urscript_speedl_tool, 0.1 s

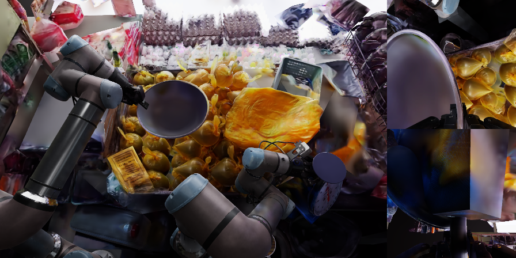R 452 890 329, 94 34 -6, 6 0 100, 24. L -220 729 545, 56 82 -14, -80 57 16, 8. Camera 1075, -4 86 51, 100 5 0

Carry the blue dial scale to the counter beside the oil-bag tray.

speedl(in_tool([0.025, 0.015, 0.003, 0.00, 0.00, 0.00]), a=5) # right
rq_move(255) # right
speedl(in_tool([0.000, 0.000, 0.000, 0.00, 0.00, 0.00]), a=5) # left
rq_move(255) # left
